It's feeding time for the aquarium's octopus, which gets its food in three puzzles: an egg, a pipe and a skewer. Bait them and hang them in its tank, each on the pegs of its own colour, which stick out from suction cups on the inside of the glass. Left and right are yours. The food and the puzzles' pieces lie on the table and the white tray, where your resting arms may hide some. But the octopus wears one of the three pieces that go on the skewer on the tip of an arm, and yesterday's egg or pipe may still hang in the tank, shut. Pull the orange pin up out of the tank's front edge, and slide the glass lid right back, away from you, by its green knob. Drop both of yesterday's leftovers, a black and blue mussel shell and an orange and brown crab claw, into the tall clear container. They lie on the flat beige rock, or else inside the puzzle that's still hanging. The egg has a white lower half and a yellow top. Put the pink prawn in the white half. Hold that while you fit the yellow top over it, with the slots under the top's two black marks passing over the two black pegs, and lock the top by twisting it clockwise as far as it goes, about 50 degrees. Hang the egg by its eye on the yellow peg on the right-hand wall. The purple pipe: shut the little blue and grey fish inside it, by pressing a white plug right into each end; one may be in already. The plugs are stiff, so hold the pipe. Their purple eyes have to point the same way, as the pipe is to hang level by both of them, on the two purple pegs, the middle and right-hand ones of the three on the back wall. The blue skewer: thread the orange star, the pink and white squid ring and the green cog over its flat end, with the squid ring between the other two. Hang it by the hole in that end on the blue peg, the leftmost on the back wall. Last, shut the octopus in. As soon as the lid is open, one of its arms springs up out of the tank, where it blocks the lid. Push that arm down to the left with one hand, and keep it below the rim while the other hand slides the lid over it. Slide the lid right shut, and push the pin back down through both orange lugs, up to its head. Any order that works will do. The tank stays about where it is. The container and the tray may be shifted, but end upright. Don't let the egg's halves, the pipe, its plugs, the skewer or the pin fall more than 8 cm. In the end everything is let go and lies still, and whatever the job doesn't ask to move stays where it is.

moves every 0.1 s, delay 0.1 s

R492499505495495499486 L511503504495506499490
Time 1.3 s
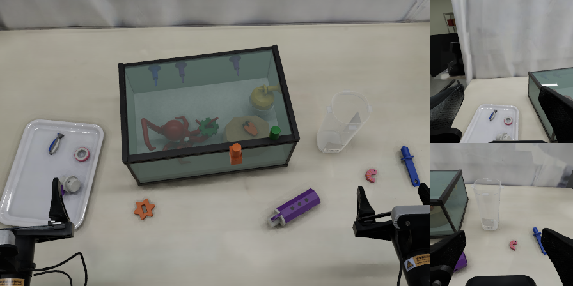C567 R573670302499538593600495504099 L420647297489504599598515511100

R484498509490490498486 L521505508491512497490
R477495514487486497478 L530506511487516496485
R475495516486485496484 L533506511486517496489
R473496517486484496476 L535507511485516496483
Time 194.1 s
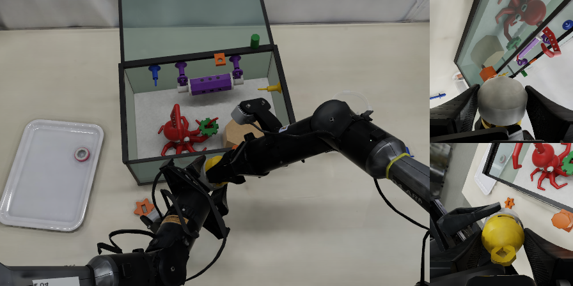C567 R497665308425566493555567550051 L493670310532550581442443558058

L500500500500500500519
L500500500500500500516
L495506500
L493509500498498502500
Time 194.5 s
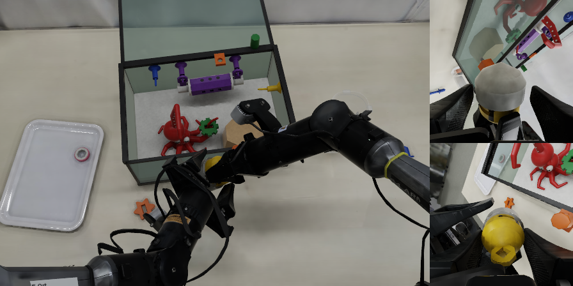C567 R496666308426566493555567549051 L495667310534547581442442558076

L494508500498499502500
L494508500
L495508499
L496506499
L493497487
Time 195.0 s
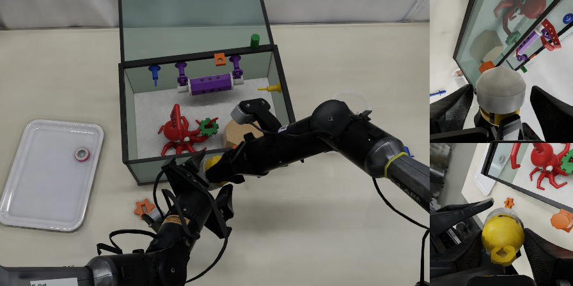C567 R496666308426566493555567549051 L494668310533548581443442558076

L488489475
L488485473
L488487479502503504500
L489491484504506508500
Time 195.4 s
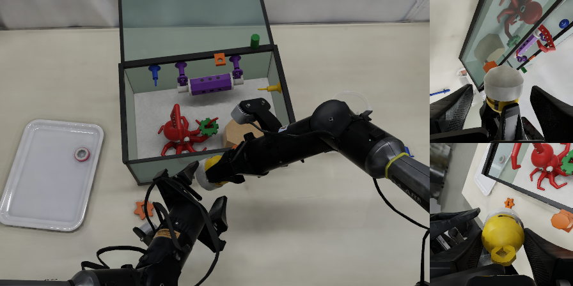C567 R496666308425566493555567549051 L491666303533550580444442559076

R499498506506497497490 L491497491506510513500
R498496512512493494490 L493502496507513516500
R497493518517489492490 L495505500507515517500
R497493522520488491490 L498507500507517517500
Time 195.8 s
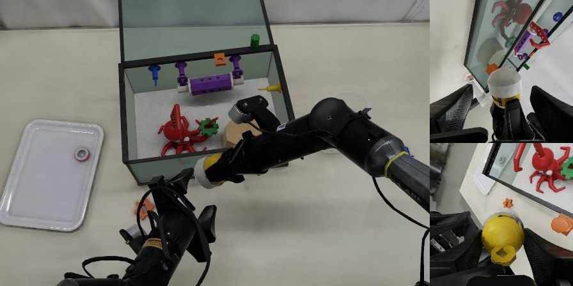C567 R496664310427569494555562556051 L488666300534551579459432561076

R498497524519488489490 L499506501508518517500
R498500524519488489490 L499506501508518517500
R499502526519488488490 L499505501508518517500
R500502526519488487490 L499505500508518517500
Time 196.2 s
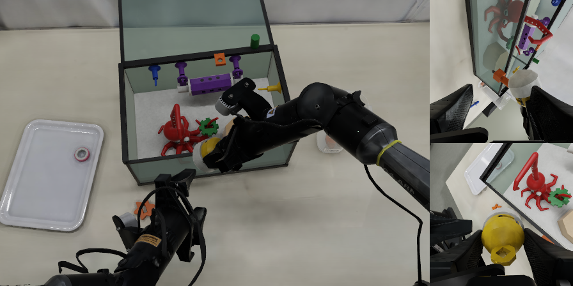C567 R495662316435576501551544574051 L486669301537553576484423562076

R502502527519488486490 L499505500509518517500
R503503528519488486490 L499506500509518517500
R505504527518488485490 L499506500509518517500
R507506527517488484490 L499506500508518517500
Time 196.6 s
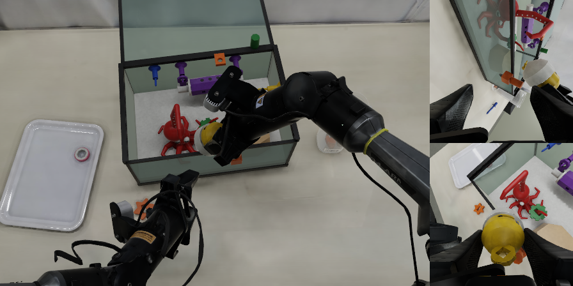C567 R496662324445583509545521587051 L485672301540555573511418556076

R509507526516488483490 L499506499508518517500
R511507525515488482490 L499505499509518517500
R512508523514488481490 L498505499509518517496
R513508523513488481490 L498505500509518517500
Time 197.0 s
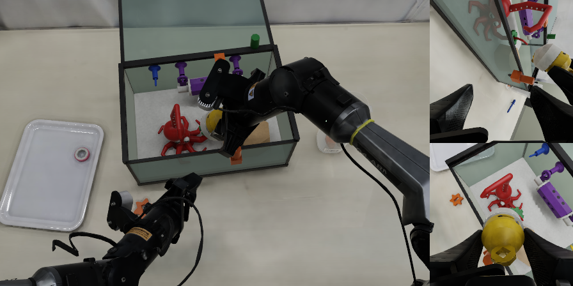C567 R498664332457588519536497593051 L483675301542558570537419546075

R514509523513488480490 L498506500509518517500
R514509524512489479490 L498506499509519517500
R515509524512489479490 L498506499508519517500
R515509524511490478490 L498506499508519517500
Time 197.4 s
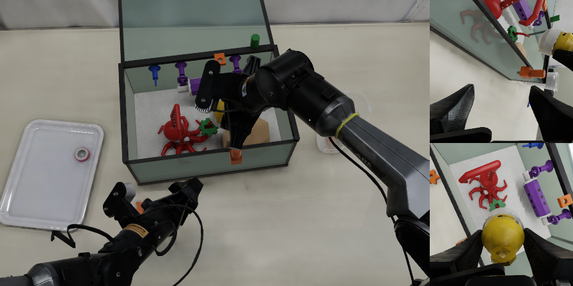C567 R502666339472592527522478595051 L482677302543561566559425530073

R515508524511490478490 L498506499508519516500
R515508525510490478490 L497505499509519516500
R515509525509490478490 L497505498509519516500
R514511525507491479490 L497505499508519516500
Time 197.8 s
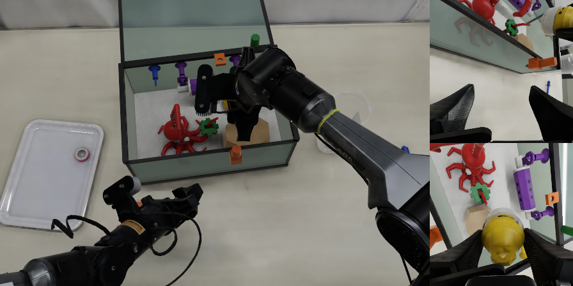C567 R507669347491592537503463593051 L480680301544565562578438509073

R509522524500494485490 L497505499508518516500
R504532524493496491490 L497506499508518516500
R503526517492498496490 L499503499506514511500
R506526515492499498490 L498504499506514511500
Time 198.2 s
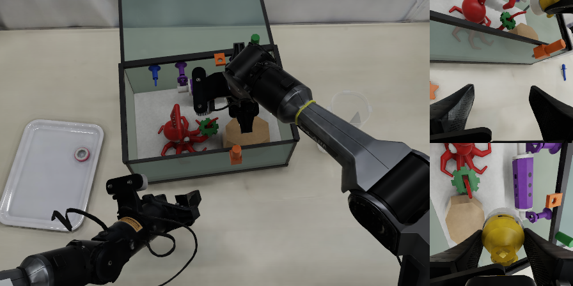C567 R507676353499593536493464593051 L479682301544568559587451492073

R505525514492500499490 L497505499506516513500
R507525514493500498490 L496506499507518515500
R510524512493500498490 L496507498507519516500
R512521509495500498490 L496507499507519516500
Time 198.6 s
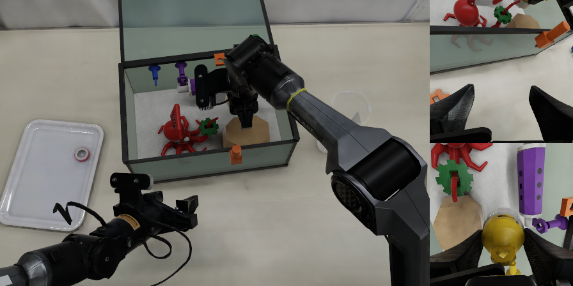C567 R508684356499596527493473596051 L477684301543571556590464475073

R511517508 L496507499507520516500
R511514508 L496507499507520516500
R511512509 L497507500506520515500
R509510508 L499505500504514510500
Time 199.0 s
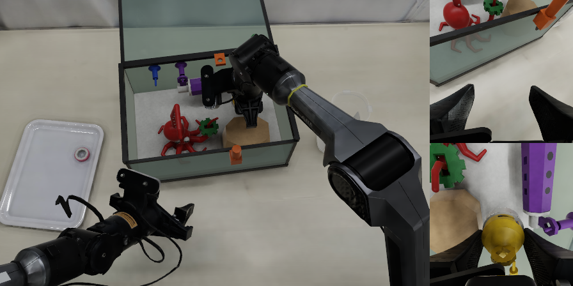C567 R511688358500597524493476597051 L475687301542574552587483454073

R509509508 L500504501504513509500
R509508507 L501502502504512509500
R509508507 L500502503504512509500
R510507507 L501500503503509506500
